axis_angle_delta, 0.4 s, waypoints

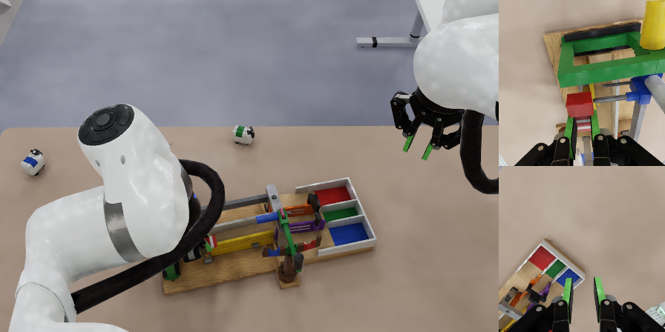R 516 -249 211, 0 2 -100, -54 -84 -2, 29. L 401 122 102, 11 -24 -97, 98 20 6, 21. Camera -13 47 836, 62 -1 -79, -2 -100 0

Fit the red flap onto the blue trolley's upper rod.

right position: 0.0 0.0 0.0; rotation: -0.18 -0.11 -0.98 0.3; gripper: 3.0
left position: 0.6 0.2 0.0; rotation: 0.00 1.00 0.00 0.6; gripper: 0.0
